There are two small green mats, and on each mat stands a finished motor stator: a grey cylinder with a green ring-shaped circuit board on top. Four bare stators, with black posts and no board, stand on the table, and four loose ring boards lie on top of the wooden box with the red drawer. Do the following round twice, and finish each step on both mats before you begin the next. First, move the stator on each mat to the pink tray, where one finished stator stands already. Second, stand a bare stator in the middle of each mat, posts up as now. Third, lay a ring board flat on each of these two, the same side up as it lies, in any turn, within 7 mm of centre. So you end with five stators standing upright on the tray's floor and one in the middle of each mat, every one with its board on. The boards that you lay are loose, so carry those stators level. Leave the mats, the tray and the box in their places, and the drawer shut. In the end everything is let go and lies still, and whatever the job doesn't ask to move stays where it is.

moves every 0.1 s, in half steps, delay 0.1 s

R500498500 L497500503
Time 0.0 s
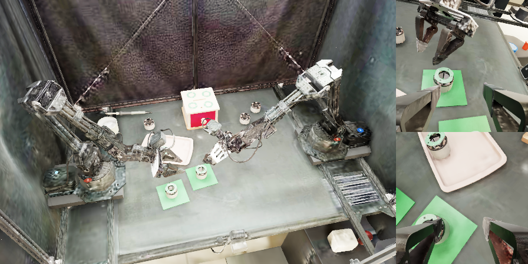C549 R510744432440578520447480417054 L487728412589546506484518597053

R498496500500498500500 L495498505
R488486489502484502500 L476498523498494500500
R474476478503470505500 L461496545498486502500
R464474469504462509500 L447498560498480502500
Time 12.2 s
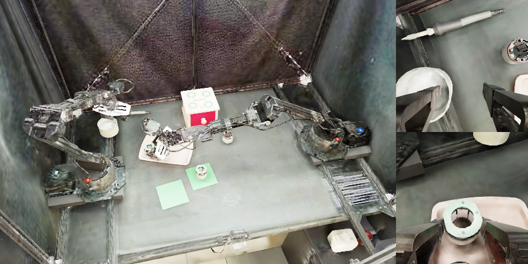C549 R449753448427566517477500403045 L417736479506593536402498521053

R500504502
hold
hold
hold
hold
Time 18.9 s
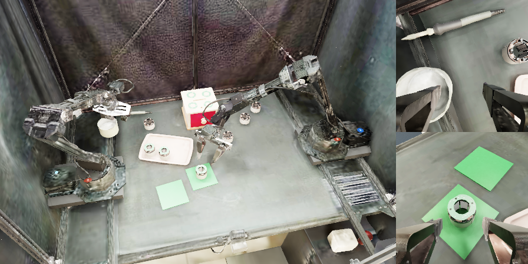C549 R509744427465569436587498450053 L417736479506593536402499521053

hold
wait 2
R493514486
R487530475
R479536467
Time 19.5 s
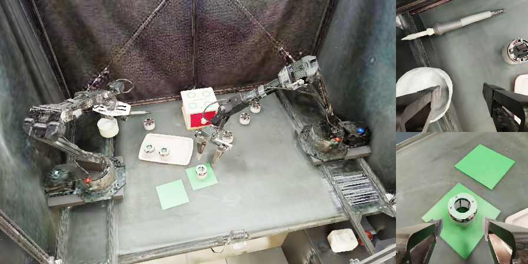C549 R509746427465569436586497450053 L417736479506593536402499521053

R477536458
R479528465
R481522473
R486510482
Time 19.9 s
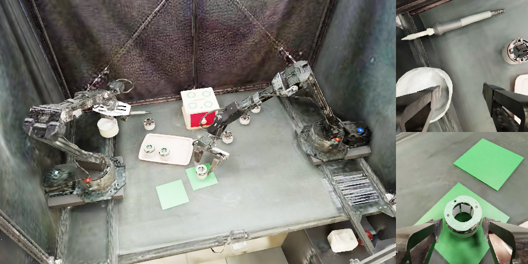C549 R506753421466569437586497450053 L417736479506593536402499521053

R489504487
R490496492
R494494492
R494492492
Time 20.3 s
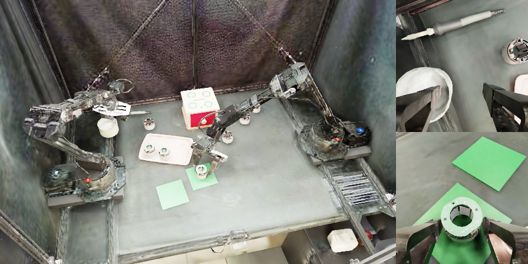C549 R505755420465569437586497450053 L417736479506593536402499521053

R495494493
R495494493
R497496497
R498498498500498502479
R500498500500498502479
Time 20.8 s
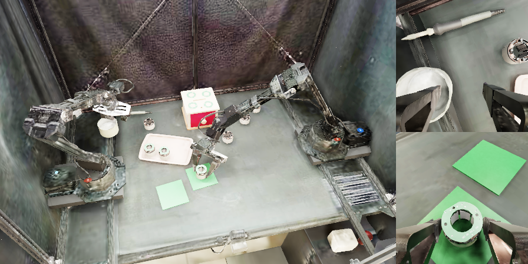C549 R505754419465569436587498450049 L417736479506593536402499521053

R500498502500500500488
R500500500500500500488
R500498500500500500488
R500490500
R500480500
R493454505500504500490
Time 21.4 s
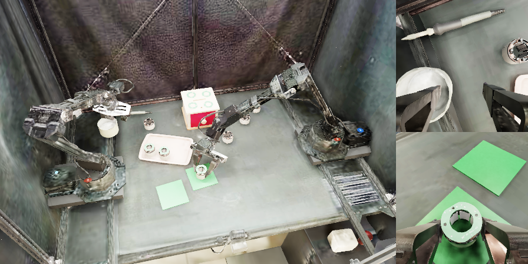C549 R505754419465569436587498451045 L417736479506593536402499521053

R489430512500506502490
R470412524501512506490
R454408539501518506490
R441422552501522506490
